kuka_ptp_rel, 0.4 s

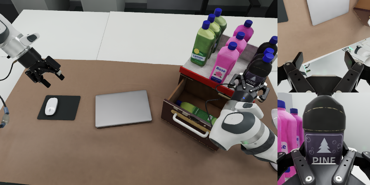R joints 13 -19 -1 -152 -131 110 147, 566 -436 332, 84 -51 21, -52 -85 0, 73. L joints 33 -4 -22 -103 -31 80 15, 479 386 310, -19 -54 -82, 5 -84 55, 88. Camera -4 -7 924, 60 6 -80, 8 -100 -1

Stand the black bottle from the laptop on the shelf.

R: PTP_REL {A1 0.09, A2 3.23, A3 0.42, A4 -0.62, A5 -0.41, A6 -2.64, A7 2.69}
R: GRIP(51.6)
